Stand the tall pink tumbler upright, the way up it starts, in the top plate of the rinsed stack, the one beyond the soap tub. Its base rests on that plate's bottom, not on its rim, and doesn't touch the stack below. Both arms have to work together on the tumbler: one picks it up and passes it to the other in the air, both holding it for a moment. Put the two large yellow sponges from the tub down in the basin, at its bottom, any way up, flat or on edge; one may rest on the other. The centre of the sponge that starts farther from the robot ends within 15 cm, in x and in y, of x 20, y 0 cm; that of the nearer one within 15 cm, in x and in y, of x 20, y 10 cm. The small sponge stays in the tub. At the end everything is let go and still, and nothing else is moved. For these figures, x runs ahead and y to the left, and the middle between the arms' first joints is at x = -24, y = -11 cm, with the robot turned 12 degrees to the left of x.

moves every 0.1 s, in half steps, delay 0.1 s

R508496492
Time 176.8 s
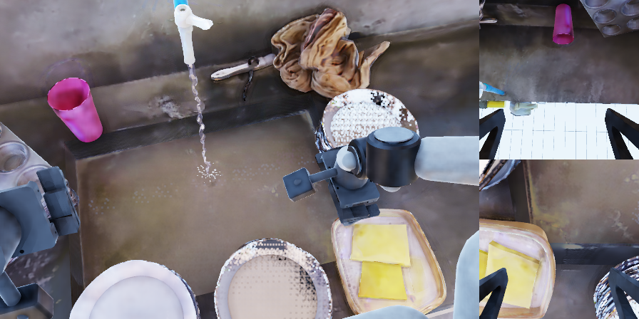C560 R540679336501600496477505597089e605590300 L434606308481562576404503474089e420626213

R516490485
R519488480
R519488482
R518488484e500458475
R519488482e497454472
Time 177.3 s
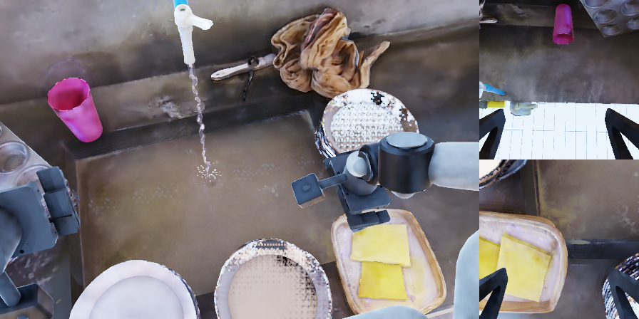C560 R544678331501600495477506597090e607586295 L434606308481562576404503474089e420626213

R520482493
R519480499506502500500
R519488488
R515490483
R518488486e498468468
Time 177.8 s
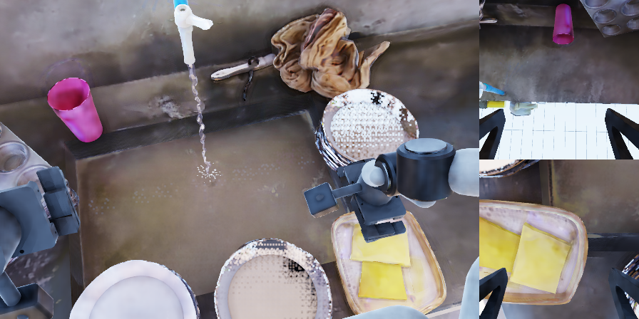C560 R548675326502600494478506597090e608579289 L434606308481562576404503474089e420626213

R519490482502504500500e497466464
R517484498506504500500
R514484501508504500500
R520492484504508501500
R519492480502508500500
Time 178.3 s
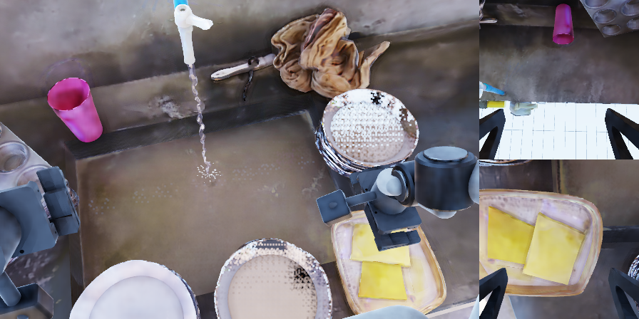C560 R553673322501600495481505598090e608573281 L434606308481562576404503474089e420626213

R518492486502506499500
R516494485504506499500e496480468
R517494484504508501500e494480466
R519490499506510500500
R515488506508510500500
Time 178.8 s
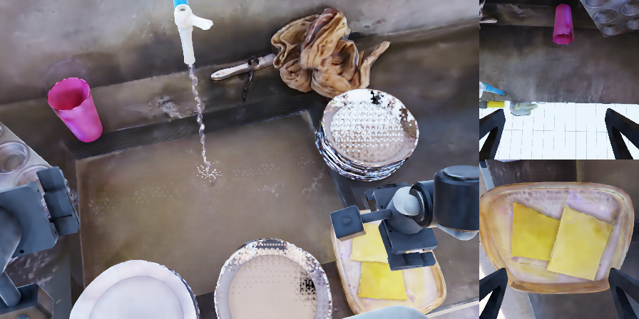C560 R557673315501600495487505599090e609570273 L434606308481562576404503474089e420626213

R514496493504508501500
R511498488502508500500
R509496490502508500500
R509496490502506500500
R513498491502508499500
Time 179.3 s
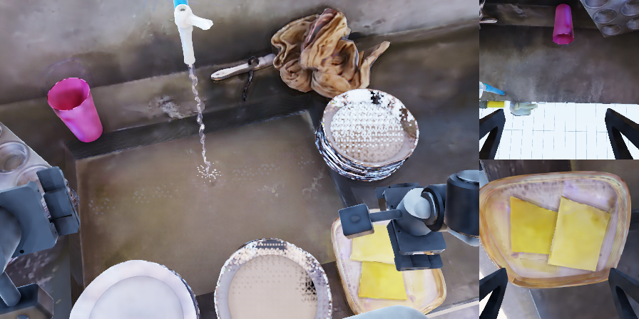C560 R560672313500600497493503600090e609569268 L434606308481562576404503474089e420626213

R510498494504506499500
R507496496504506501500
R508496494
R507496496502504499500
R508498494502506499500
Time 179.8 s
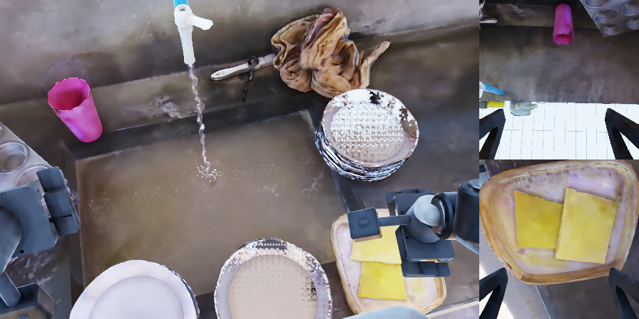C560 R562672311500600498498502600090e610569263 L434606308481562576404503474089e420626213

R503498495
R508498494502506500500
R507496496
R507498496502504499500
R507498496502506499500
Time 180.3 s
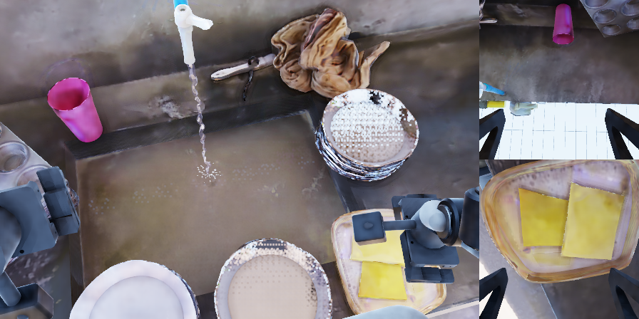C560 R564672309500600498502502600090e610569260 L434606308481562576404503474089e420626213

R506498493
R510498494502506500500
R505498497
hold
hold
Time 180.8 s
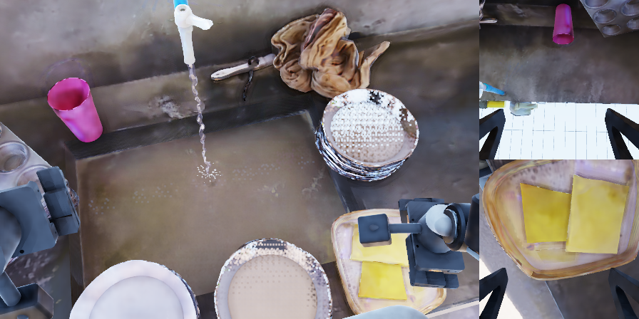C560 R565672308500600498506502600090e610569257 L434606308481562576404503474089e420626213

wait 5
R498502500502488500500
R498504500502478500500
R497506495498470500500
R499506498499466498500
R500508498499464498500
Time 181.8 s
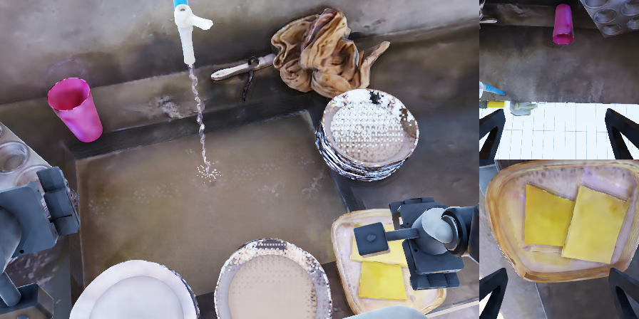C560 R563672308499600500488500599090e610570254 L434606308481562576404503474089e420626213

R504510499500464498500
R504510499500466500500
R505510497498466500500
R507508498499464498500
R503510495499464498500
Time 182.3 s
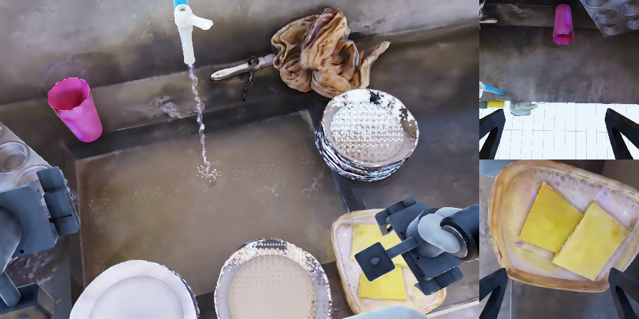C560 R562674307498600501456499590090e609570252 L434606308481562576404503474089e420626213

R503510497499466498500
R505510497499466498500
R505510497499464498500
R502510499500464498500
R502512500500464498500
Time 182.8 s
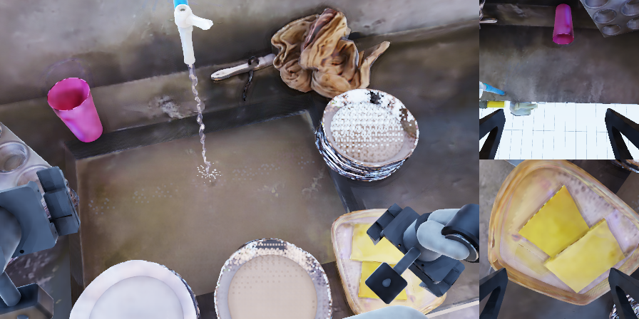C560 R562676306499600500430499572090e609570252 L434606308481562576404503474089e420626213

R500510500500462498500
R502510500500462498500
R500508502500464498500
R501508504500464498500
R499508504502462499500
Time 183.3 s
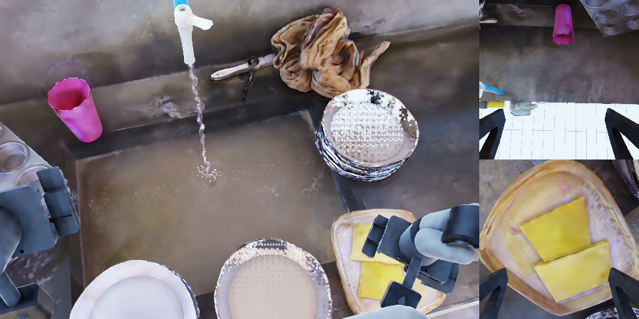C560 R561678305499600499411500545090e610570257 L434606308481562576404503474089e420626213

R501510504502464499500
R500508502500464500500
R501506502500470498500
R503506505502476499500
R502502507502488499500
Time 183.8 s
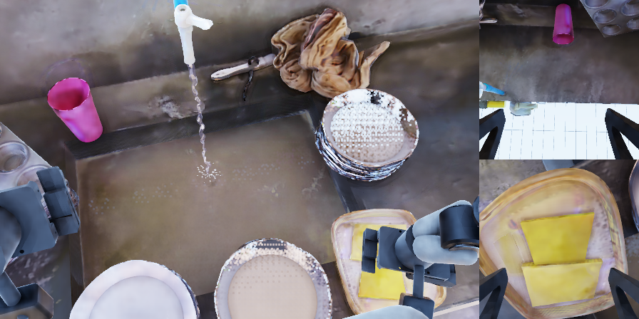C560 R560680304499600499401499517090e609569263 L434606308481562576404503474089e420626213

R505502505
R505500505
R503500505
R503500505
R503500505
R505500503
R505500503
